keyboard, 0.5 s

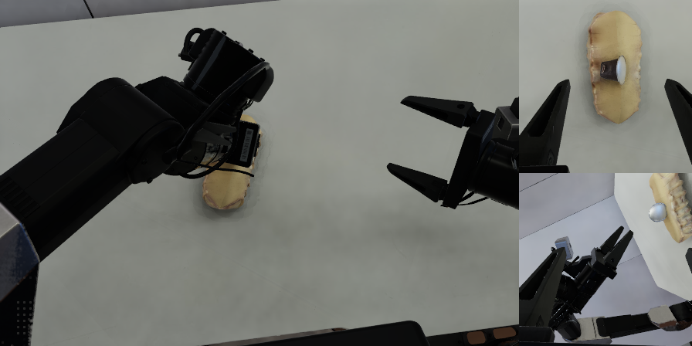R 172 483 232, -80 29 52, 4 90 -43, 97. L -48 520 258, 12 87 48, 97 0 -25, 78. Camera 660, 0 93 36, 100 0 0

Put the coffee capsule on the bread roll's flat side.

L> d1 r4 w1 i1 l1 z2
